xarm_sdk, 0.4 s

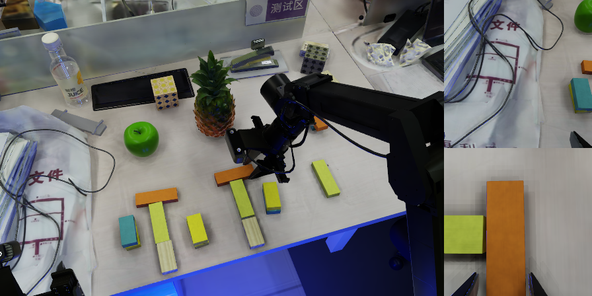R 408 -127 20, -1 49 -87, 100 0 -1, 37. L 234 285 164, 82 1 -57, 1 -100 0, 87. Camera 3 52 720, 56 -15 -82, -27 -96 0
right.set_servo_cartesian([407.8, -126.6, 20.2, -179.0, -29.2, 89.7])
right.set_gripper_position(354)
left.set_servo_cartesian([233.8, 284.6, 163.8, -179.7, -54.9, 0.1])
left.set_gripper_position(842)

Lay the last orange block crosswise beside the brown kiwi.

right.set_servo_cartesian([423.5, -206.9, 73.6, -179.3, -30.0, 55.2])
right.set_gripper_position(448)
left.set_servo_cartesian([233.8, 284.6, 163.7, -179.6, -54.9, 0.0])
left.set_gripper_position(848)
